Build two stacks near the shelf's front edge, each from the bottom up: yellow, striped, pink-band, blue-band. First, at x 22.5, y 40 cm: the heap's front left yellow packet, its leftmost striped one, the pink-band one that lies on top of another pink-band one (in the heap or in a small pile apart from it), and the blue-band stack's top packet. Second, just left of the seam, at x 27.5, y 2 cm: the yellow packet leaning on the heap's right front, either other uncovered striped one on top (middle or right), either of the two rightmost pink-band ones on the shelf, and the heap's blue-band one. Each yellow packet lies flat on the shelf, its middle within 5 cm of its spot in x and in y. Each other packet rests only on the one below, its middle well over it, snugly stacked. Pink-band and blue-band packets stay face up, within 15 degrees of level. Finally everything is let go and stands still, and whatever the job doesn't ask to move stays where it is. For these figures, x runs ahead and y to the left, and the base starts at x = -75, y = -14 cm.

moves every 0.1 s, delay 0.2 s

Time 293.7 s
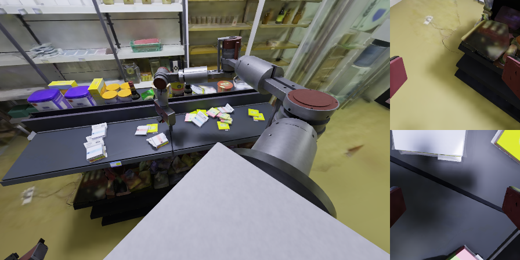C548 R464654406493599508433490574084e548560404 L321699249442566547563501578084e425655156 E451549

R578497544504493504500e583478497
R575500531503495504500e579484490
R563501519502497504500e567489487
R548502510501498504500e551493487
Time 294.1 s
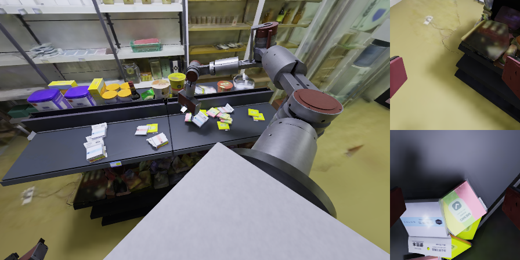C548 R496653426486598514426480564084e579551405 L321699249442566547563501578084e425655156 E451549

R528501504e531497491
R511500502e511499496
hold
hold
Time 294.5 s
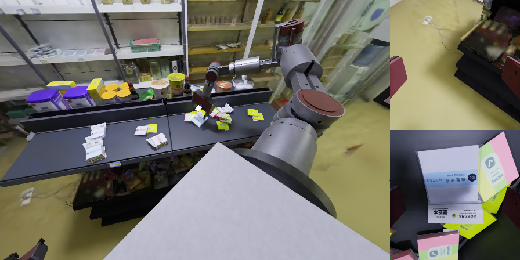C548 R510654428482597514425477563084e596549402 L321699249442566547563501578084e425655156 E451549

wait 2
R498508500500497502500e502503500
R495526500501493506500e505510499
R497538499502492509500e508515498
R500530498502494507500e508512498
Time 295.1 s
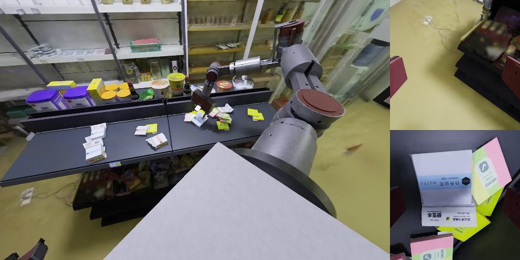C548 R507657429476596514423473557084e597550402 L321699249441566547563501578084e425655156 E451549

R502513499501498502500e503505499
R501503499
hold
hold
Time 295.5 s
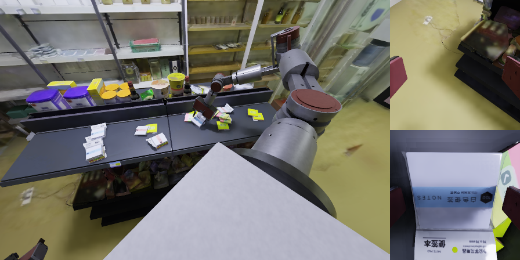C548 R508666428471595514422468553084e599553401 L321699249442566547563501578084e425655156 E451549

hold
R500502501
R499503501
R499503500
R499503500
R500503501501501500500
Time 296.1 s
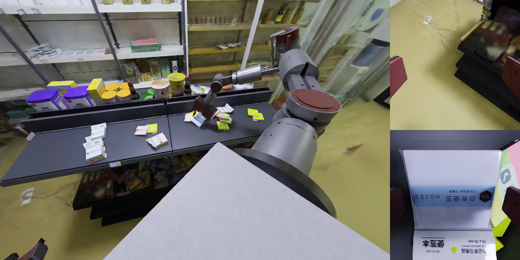C548 R508667428471594514422468553084e598554401 L321699249442566547563501578084e425655156 E451549

R500502501
hold
R499502500
R499503500
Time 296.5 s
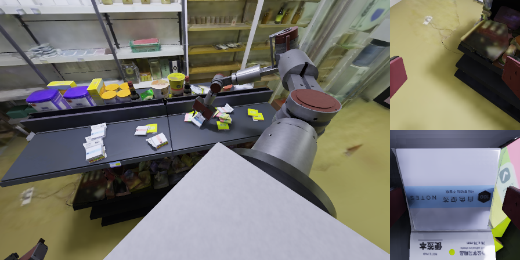C548 R507667429470594516422467554084e598554401 L321699249442566547563501578084e425655156 E451549

R500502500
R500502501
R499502501
R499502500501500499500
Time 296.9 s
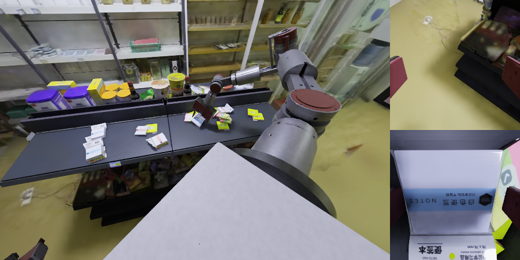C548 R507668429470594516423467554084e597554402 L321699249442566547563501578084e425655156 E451549

R499502500
R499502500
R500501500500500500480
R500500500500500500480
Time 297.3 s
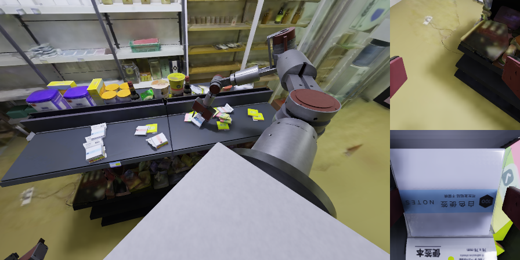C548 R507669429471594516422467553084e596554402 L321699249442566547563501578084e425655156 E451549

R500500500500500500489
R500500500500500500489
R500500500500500500489
hold
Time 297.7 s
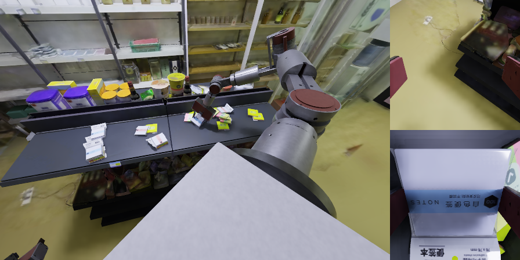C548 R507669429471594516422467553076e597554402 L321699249442566547563501578084e425655156 E451549

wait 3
R501494500
R502488499
R502486499
R501490499
R501491497497500496490
R502489495495500492490
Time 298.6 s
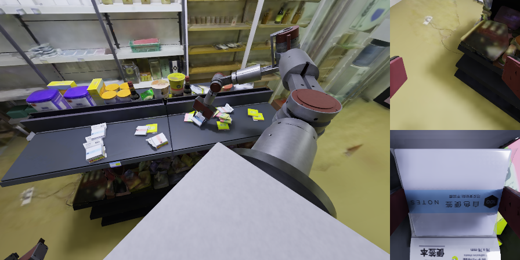C548 R508665428472594516422467553076e597553402 L321699249442566547563501578084e425655156 E451549

R501490495496500493490
R500490495496500492490
R501489494495500491490
R499490495496499493490
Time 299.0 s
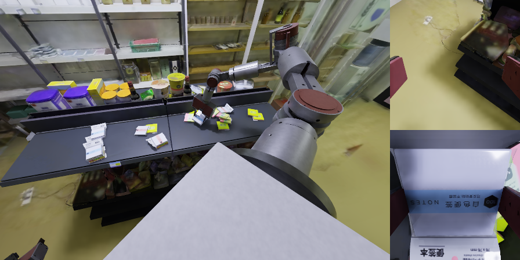C548 R510661426484598510419481556076e593551403 L321699249442566547563501578084e425655156 E451549

R500490495496499493490
R501489493495500491490
R500490495496500493490
R499495498498500497490
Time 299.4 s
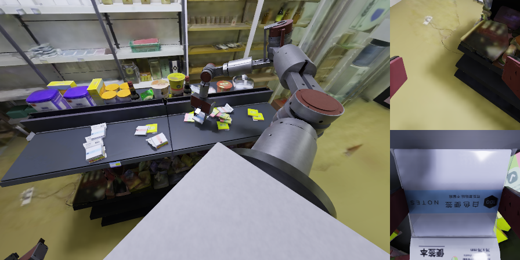C548 R510657424496600502418495556076e587549404 L321699249442566547563501578084e425655156 E451549

hold
hold
hold
hold
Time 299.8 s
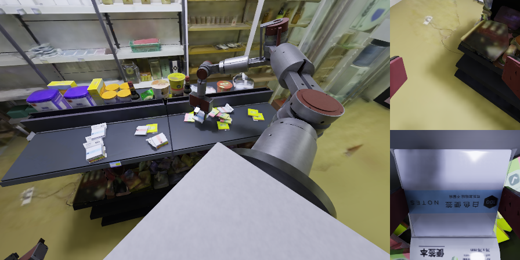C548 R510655423499600501418499557076e582549405 L321699249442566547563501578084e425655156 E451549

R495500499e495501501
R480499496501502499490e482503503
R461498491502505499490e465507506
R445498484502506499490e451512505
R432499474502507499490e439516503
R425501463502509500490e432520499
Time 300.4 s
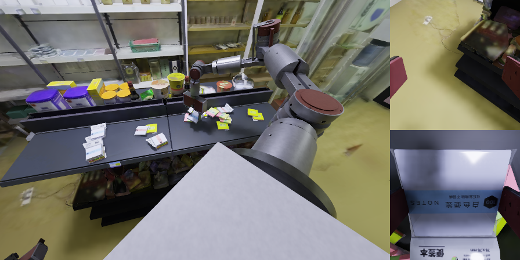C548 R495654420500600503422498562076e569552406 L321699249442566547563501578084e425655156 E451549

R424501454501510501490e432523493
R427503446499510501490e433525488
R435503443498510501490e439525484
R447502446498509501490e449523482
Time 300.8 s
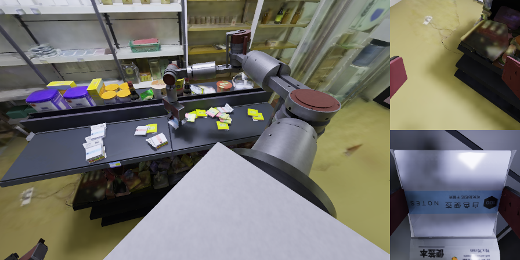C548 R463654401500600504434497575076e543560404 L321699249442566547563501578084e425655156 E451549

R463502457498507501490e464518485
R479501474498504500490e479510490
R492500490e492503496
R498500498
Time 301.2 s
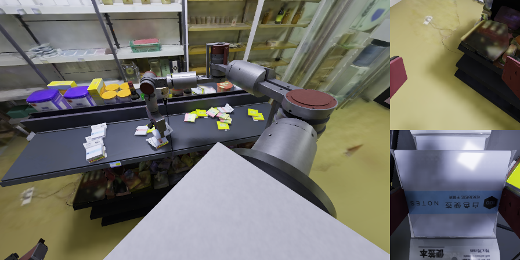C548 R446655383499600501442499582076e526568399 L321699249441566547563501578084e425655156 E451549

hold
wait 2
R500506500
R500512500501499500490
R500514500
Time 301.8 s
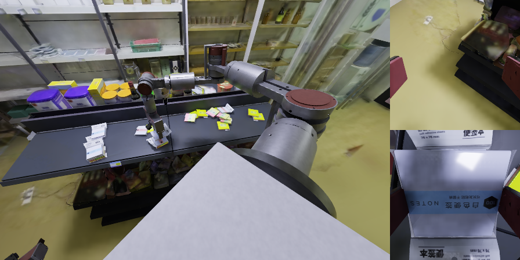C548 R446656383500600501443499582076e524569398 L321699249442566547563501578084e425655156 E451549

R500514500
R500514500
R500511500
R501508500
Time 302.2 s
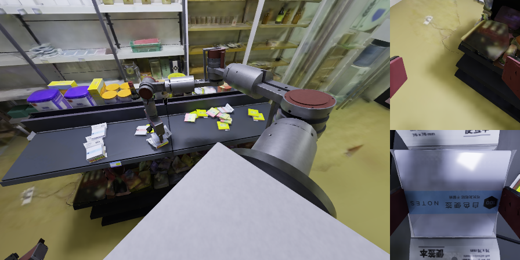C548 R446661383499600502443498582076e524572397 L321699249442566547563501578084e425655156 E451549

R501507500
R500503500500500500514
R500501500500500500509
hold
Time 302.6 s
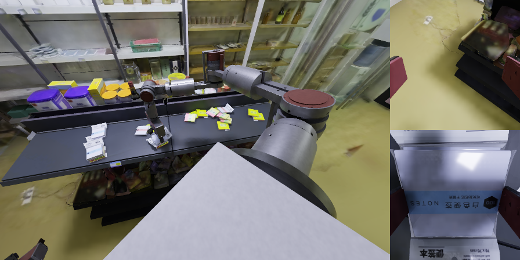C548 R446664383499600502443498582080e524573397 L321699249442566547563501578084e425655156 E451549

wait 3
R500494500
R500488499
R500486500
R500486500
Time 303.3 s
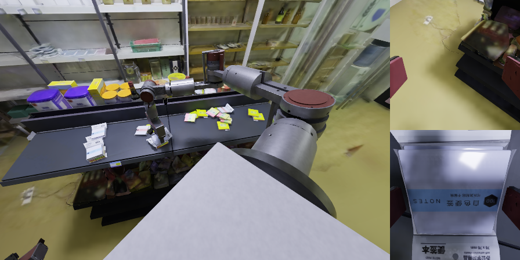C548 R447663383500600502442498581084e524573397 L321699249442566547563501578084e425655156 E451549

R500491500
R500491500
R500487500
R500486500
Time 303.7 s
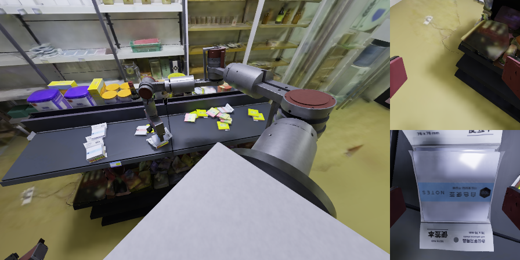C548 R447658383500600502442498581084e524570397 L321699249442566547563501578084e425655156 E451549

R500486501
R500491501
R500497500
hold
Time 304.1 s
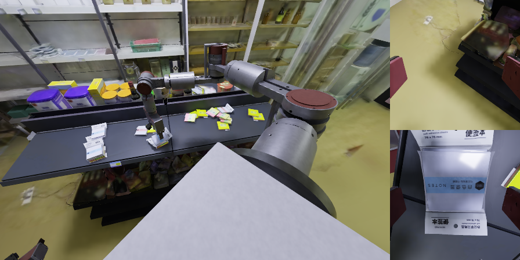C548 R446653383500600502442498581084e525568398 L321699249442566547563501578084e425655156 E451549

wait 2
R505497499e506498503
R519491495e518493508
R536484490e532488513
R548481486e541486515
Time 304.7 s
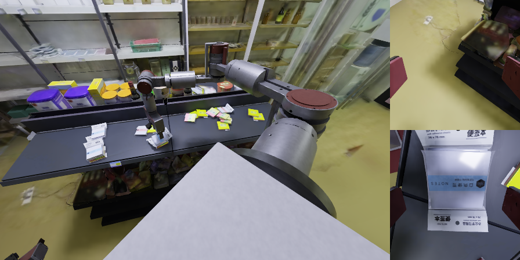C548 R449651381499600502442498581084e529566400 L321699249442566547563501578084e425655156 E451549

R554482484e545485514
R548485485e539487510
R532491491e526492506
R513497498e511497502
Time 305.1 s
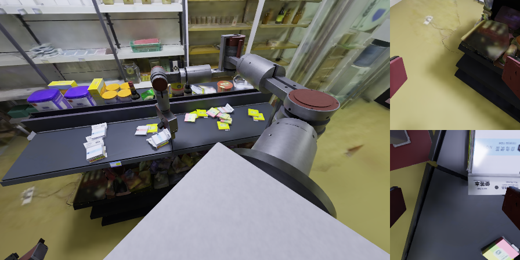C548 R470643375499600502442498582084e542561404 L321699249442566547563501578084e425655156 E451549

R502499500
hold
hold
hold
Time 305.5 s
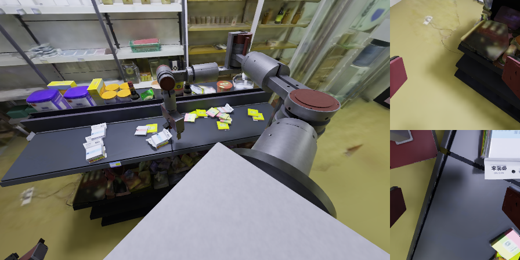C548 R474642374499600502442498581084e547559406 L321699249442566547563501578084e425655156 E451549

hold
hold
hold
hold
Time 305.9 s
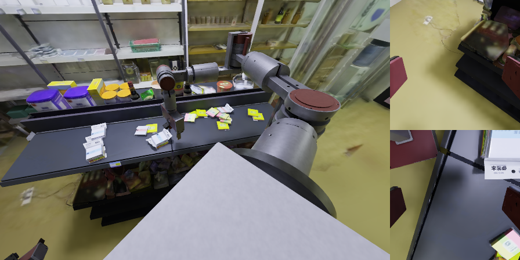C548 R474642374499600502442498581084e547559406 L321699249442566547563501578084e425655156 E451549

hold
hold
hold
hold
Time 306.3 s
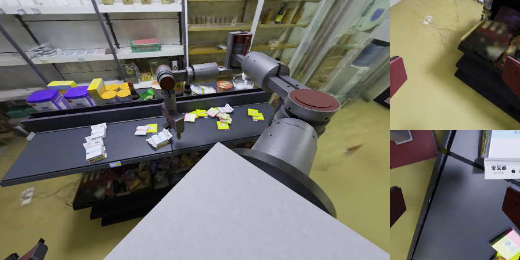C548 R474642374499600502442498581084e547559406 L321699249442566547563501578084e425655156 E451549

hold
hold
hold
hold
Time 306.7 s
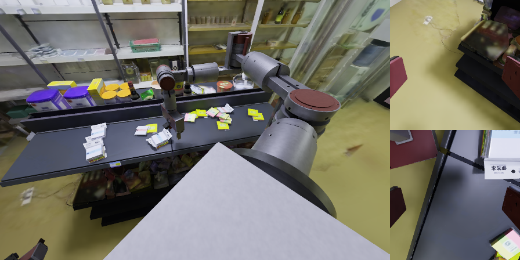C548 R474642374499600502442498581084e547559406 L321699249442566547563501578084e425655156 E451549

done
